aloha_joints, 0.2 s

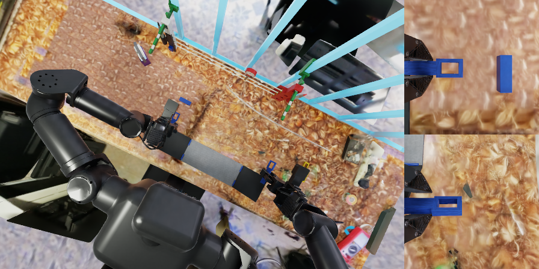R joints 2 -125 27 -135 -132 24 -12, 285 -331 74, 17 18 -97, 7 -98 -17, 31. L joints 83 115 48 -149 135 -8 72, 248 177 17, 18 1 -98, 7 -100 0, 22. Camera 295 32 996, -1 -1 -100, 52 -86 0
[1.456, 1.999, 0.844, -2.599, 2.353, -0.133, 1.251, 0.21, 0.030, -2.187, 0.465, -2.348, -2.303, 0.420, -0.212, 0.30]

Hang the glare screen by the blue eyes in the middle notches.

[1.456, 1.999, 0.844, -2.599, 2.353, -0.133, 1.251, 0.00, 0.045, -2.171, 0.479, -2.329, -2.276, 0.412, -0.203, 0.29]
